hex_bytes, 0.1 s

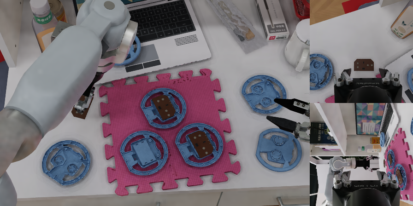R 236 834 450, -92 0 39, 0 100 0, 69. L -161 964 552, -24 97 6, 27 1 96, 74. Camera 1007, 0 87 49, 100 0 0

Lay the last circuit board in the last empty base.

84082E81672D87D81144A7F77EF8867FB7FF816459
